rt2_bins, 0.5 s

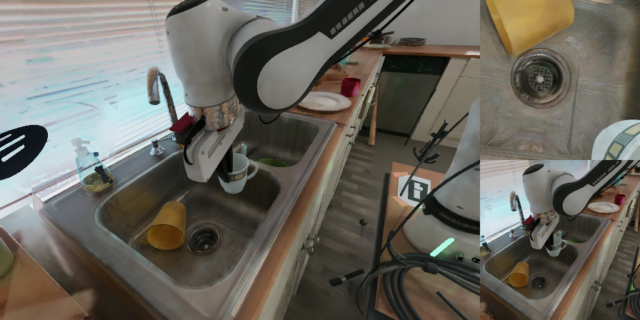R 494 259 62, 2 -14 -99, 17 -97 14, 6. Camera 252 562 381, 45 -68 -58, -85 -53 -4

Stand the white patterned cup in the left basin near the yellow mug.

0 129 131 68 128 128 128 255
